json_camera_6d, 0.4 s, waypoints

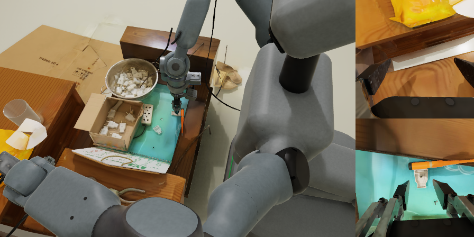R -3 -43 1134, 0 50 87, -5 87 -50, 42. L -444 186 776, -48 19 86, 49 -75 44, 101. Camera 1008, 0 -50 -87
{"right": {"position": [-0.003, -0.043, 1.134], "rotation": [0.999, 0.049, -0.024, -0.054, 0.865, -0.499], "gripper": 0.042}, "left": {"position": [-0.444, 0.186, 0.776], "rotation": [-0.730, -0.629, -0.268, 0.489, -0.754, 0.438], "gripper": 0.101}}

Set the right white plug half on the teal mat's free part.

{"right": {"position": [0.001, -0.031, 1.152], "rotation": [0.999, 0.034, -0.015, -0.037, 0.866, -0.499], "gripper": 0.042}, "left": {"position": [-0.444, 0.186, 0.776], "rotation": [-0.730, -0.629, -0.268, 0.489, -0.754, 0.438], "gripper": 0.101}}
